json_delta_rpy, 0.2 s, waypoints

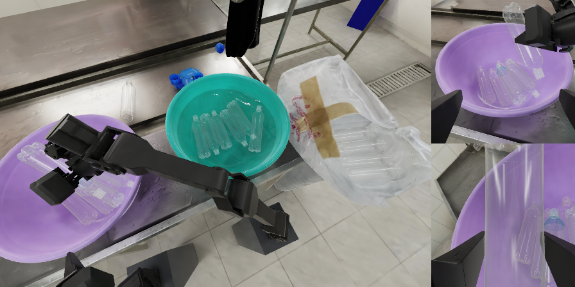R 315 283 291, 21 84 -50, 71 -48 -51, 46. L 90 260 374, 85 28 -44, 31 -95 -1, 86. Camera 49 -19 716, 44 -17 -88, -36 -93 0

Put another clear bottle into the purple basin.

{"right": {"position": {"x": -2.4, "y": 3.1, "z": -3.0}, "rotation": {"roll": -0.2, "pitch": 0.0, "yaw": 0.3}, "grip": 0.45}, "left": {"position": {"x": -0.1, "y": -0.1, "z": 0.1}, "rotation": {"roll": 0.1, "pitch": 0.0, "yaw": -0.1}}}
